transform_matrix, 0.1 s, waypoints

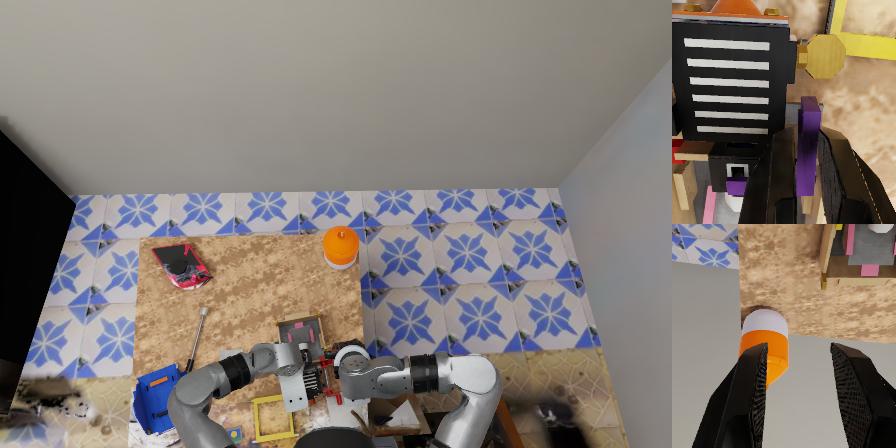R 266 -29 198, 51 8 -86, -16 99 -1, 29. L 227 92 56, -5 1 -100, -22 98 2, 9. Camera 73 13 1146, 44 -3 -90, -3 -100 2
right matrix: -0.846 -0.161 0.508 0.266 -0.143 0.987 0.076 -0.029 -0.513 -0.008 -0.858 0.198; gripper: 0.029
left matrix: -0.974 -0.221 -0.049 0.227 -0.221 0.975 0.007 0.092 0.047 0.018 -0.999 0.056; gripper: 0.009

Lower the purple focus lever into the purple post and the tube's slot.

right matrix: -0.847 -0.165 0.505 0.266 -0.145 0.986 0.080 -0.029 -0.511 -0.006 -0.859 0.198; gripper: 0.028
left matrix: -0.979 -0.198 -0.042 0.226 -0.198 0.980 0.018 0.093 0.038 0.026 -0.999 0.053; gripper: 0.000
